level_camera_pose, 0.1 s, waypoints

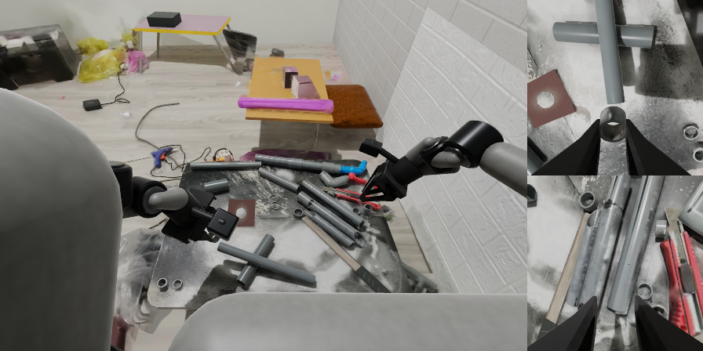R 244 508 404, -56 83 6, 48 26 84, 30. L -121 488 285, 31 95 4, -43 18 -88, 19. Base. Camera 611, -1 73 68, 100 2 0
R561627351444583506548526584030 L470622321531595504457518412019 B500500500

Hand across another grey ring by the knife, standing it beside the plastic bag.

R565629352456589509550516585030 L462626320517599503454511412013
